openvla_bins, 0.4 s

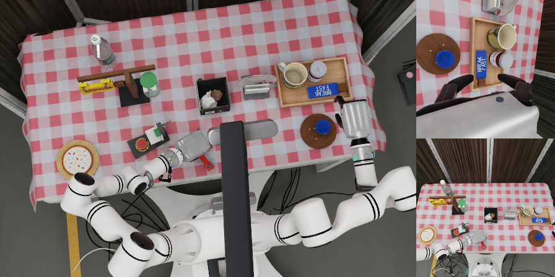R 405 -95 1630, -27 -33 90, -15 -91 -38, 38, tips 2 70 130, 4 130 137, -8 89 82, -26 88 79, -46 93 78. L -28 56 1798, 13 31 94, 80 -59 9, 16, tips -3 75 130, -1 115 136, 9 85 83, 27 86 78, 45 93 75. Camera 1814, 0 -17 -99

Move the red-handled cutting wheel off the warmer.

128 128 128 128 128 128 109 128 128 128 128 128 128 128 128 128 128 128 128 128 128 128 151 120 143 126 131 152 0 128 128 128 128 128 128 128 128 128 128 128 128 128 128 128
